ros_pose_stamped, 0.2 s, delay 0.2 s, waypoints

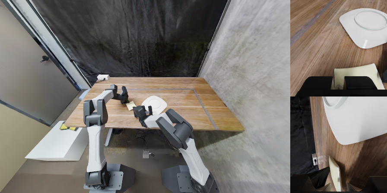R 461 141 26, 85 27 -46, -44 -12 -89, 35. L 551 206 17, 33 -71 -62, -91 -41 -2, 0. Camera 30 15 650, 69 3 -72, 2 -100 -2
right_pose: {position: {x: 0.4615, y: 0.1406, z: 0.0260}, orientation: {x: -0.685, y: 0.508, z: -0.305, w: 0.423}}
right_gripper: {position: 0.0352}
left_pose: {position: {x: 0.5510, y: 0.2055, z: 0.0175}, orientation: {x: 0.751, y: -0.494, z: 0.373, w: 0.231}}
left_gripper: {position: 0.0000}

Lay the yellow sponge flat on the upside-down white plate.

right_pose: {position: {x: 0.4682, y: 0.1419, z: 0.0254}, orientation: {x: -0.694, y: 0.506, z: -0.301, w: 0.414}}
left_pose: {position: {x: 0.5493, y: 0.2055, z: 0.0069}, orientation: {x: 0.750, y: -0.492, z: 0.374, w: 0.235}}
